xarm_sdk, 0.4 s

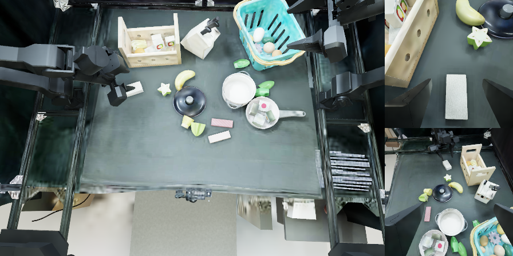R 34 -185 365, 8 76 -64, 99 -12 -1, 86. L 53 248 82, 24 -57 -78, -93 -36 -3, 61. Camera -294 29 766, 25 0 -97, 0 -100 0
right.set_servo_cartesian([34.0, -185.0, 364.5, -178.8, -50.1, 82.4])
right.set_gripper_position(850)
left.set_servo_cartesian([52.7, 247.8, 81.9, -177.8, -38.4, -70.4])
left.set_gripper_position(603)

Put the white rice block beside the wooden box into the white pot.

right.set_servo_cartesian([34.0, -185.2, 364.5, -178.8, -50.1, 82.4])
left.set_servo_cartesian([52.5, 248.7, 76.9, -179.0, -40.3, -69.5])
left.set_gripper_position(602)
